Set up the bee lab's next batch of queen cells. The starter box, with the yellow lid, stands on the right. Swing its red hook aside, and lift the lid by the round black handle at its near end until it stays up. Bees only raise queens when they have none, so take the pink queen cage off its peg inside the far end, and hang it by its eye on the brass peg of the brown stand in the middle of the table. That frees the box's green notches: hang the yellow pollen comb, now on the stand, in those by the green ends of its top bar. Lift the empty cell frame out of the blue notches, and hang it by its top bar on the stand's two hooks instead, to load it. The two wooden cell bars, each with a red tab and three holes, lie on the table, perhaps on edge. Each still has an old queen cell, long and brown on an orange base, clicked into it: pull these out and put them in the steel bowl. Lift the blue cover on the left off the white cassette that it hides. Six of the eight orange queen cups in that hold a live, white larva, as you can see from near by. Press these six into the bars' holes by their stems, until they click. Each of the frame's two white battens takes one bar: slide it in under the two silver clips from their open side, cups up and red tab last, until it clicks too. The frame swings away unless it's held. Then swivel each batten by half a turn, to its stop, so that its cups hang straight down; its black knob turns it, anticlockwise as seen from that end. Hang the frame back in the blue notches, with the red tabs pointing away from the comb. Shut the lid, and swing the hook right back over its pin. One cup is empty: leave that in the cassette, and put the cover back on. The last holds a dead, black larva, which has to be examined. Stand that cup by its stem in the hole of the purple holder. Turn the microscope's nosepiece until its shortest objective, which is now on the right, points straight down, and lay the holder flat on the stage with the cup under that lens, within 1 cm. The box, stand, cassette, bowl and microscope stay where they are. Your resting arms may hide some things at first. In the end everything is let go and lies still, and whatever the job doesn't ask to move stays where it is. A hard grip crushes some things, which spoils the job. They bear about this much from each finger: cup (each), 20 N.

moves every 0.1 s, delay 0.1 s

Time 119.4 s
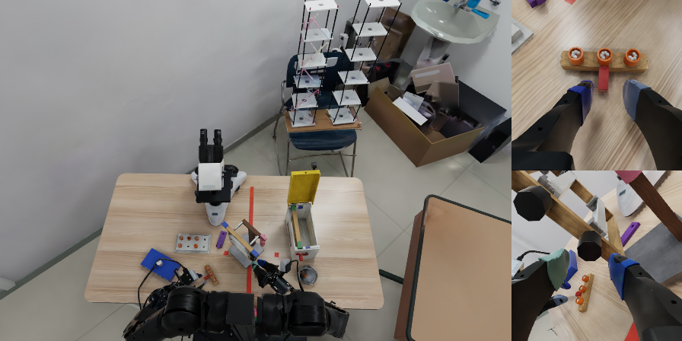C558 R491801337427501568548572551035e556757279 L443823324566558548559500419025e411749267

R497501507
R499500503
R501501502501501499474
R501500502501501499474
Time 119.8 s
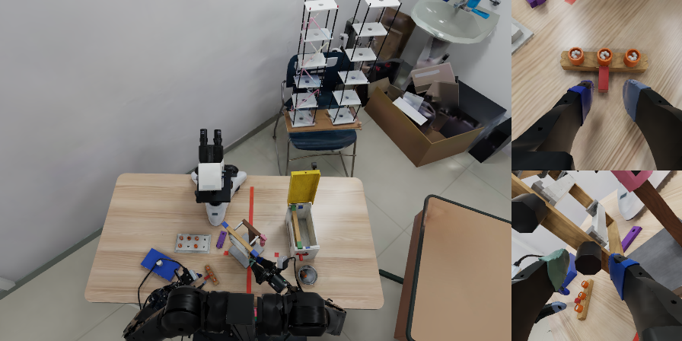C558 R490801339427501568548571551029e554758280 L443823324566558548559500419025e411749267

R501500501500501500486
R501500501500501500489
R500500501500500500489
R500500501500500500489
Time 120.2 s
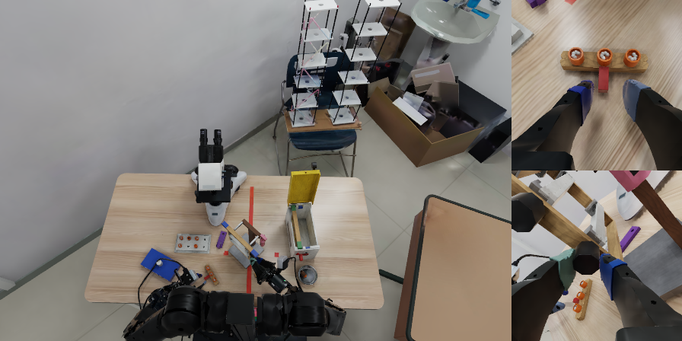C558 R490801340427501568549571551020e554758280 L443823324566558548559500419025e411750267

L503507503501501500500
L506514507501503500500
L506515506
L504512504500501501500
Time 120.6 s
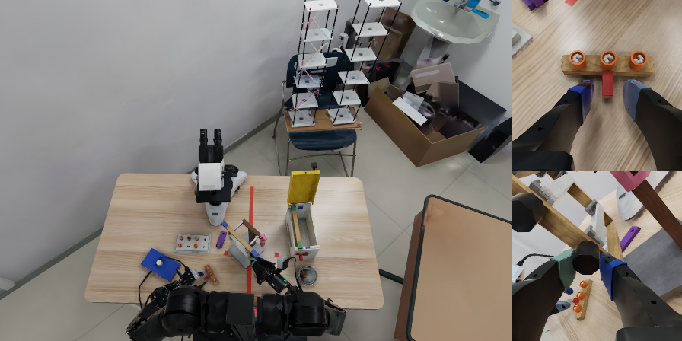C558 R490801340427501568549571551020e554758280 L444825326567556548558501418025e412752270

L502507501e500502508
L501503500e498499506
L499502499499501500475
L498501499499500500475
